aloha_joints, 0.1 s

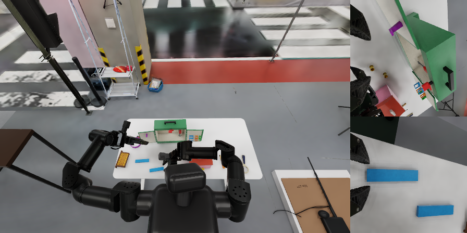R joints -69 -16 96 -98 -43 48 22, 327 141 30, -8 49 -87, 99 17 0, 40. L joints -47 77 -38 -101 91 63 -23, 447 270 231, 28 -67 -69, -49 -72 50, 65. Camera -114 14 1263, 62 3 -79, 2 -100 -2
[-0.813, 1.345, -0.669, -1.767, 1.586, 1.098, -0.408, 0.69, -1.209, -0.278, 1.681, -1.705, -0.757, 0.840, 0.383, 0.43]

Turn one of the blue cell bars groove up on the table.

[-0.813, 1.345, -0.669, -1.767, 1.586, 1.098, -0.408, 0.69, -1.198, -0.262, 1.688, -1.680, -0.749, 0.828, 0.383, 0.42]
